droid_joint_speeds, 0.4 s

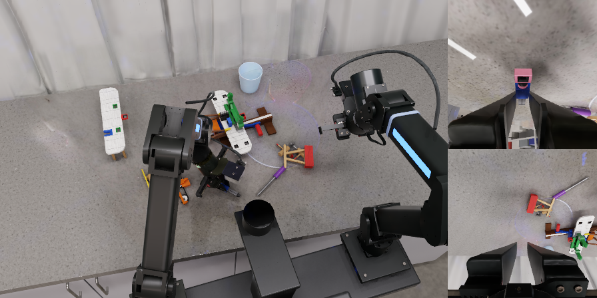R joints -5 64 45 -45 0 0, 259 -275 254, 41 -5 -91, 10 100 -1, 16. L joints -25 140 82 -40 27 109, 298 18 31, -33 -36 -87, 73 -68 1, 16. Camera -237 174 1146, 50 -14 -85, -28 -96 0

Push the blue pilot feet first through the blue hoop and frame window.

[0.00, 0.00, 0.00, 0.00, 0.00, 0.00, 0.83, 0.00, -0.07, 0.01, -0.08, 0.00, 0.00, 1.00]
